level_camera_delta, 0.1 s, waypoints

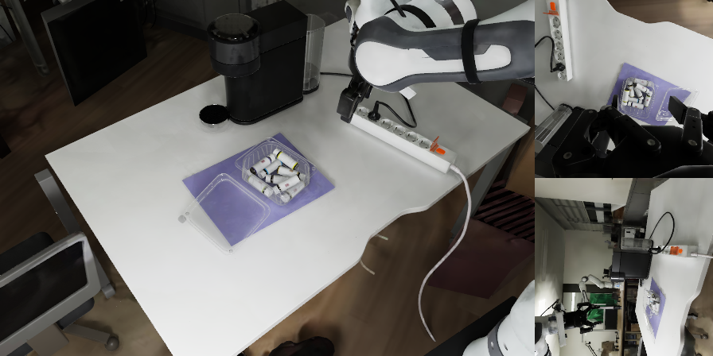R 175 604 705, -3 98 19, -56 14 -81, 74. Camera 959, 0 76 65, 100 0 0

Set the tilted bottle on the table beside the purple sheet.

R470540530494481500490
